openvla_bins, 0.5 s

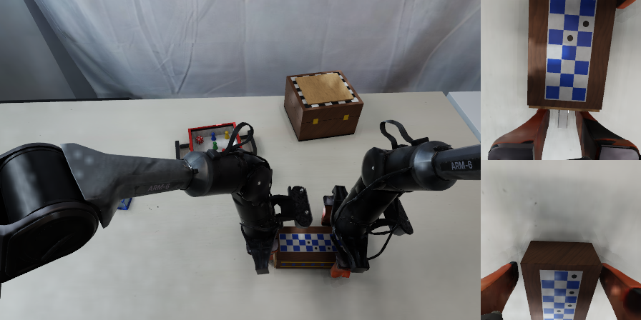R 180 163 610, -15 67 72, 0 73 -68, 89. L 50 167 618, 20 67 71, 1 73 -69, 29. Camera 592, -3 -68 -73

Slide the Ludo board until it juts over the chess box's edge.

132 84 109 147 129 126 229 114 91 106 128 113 112 76
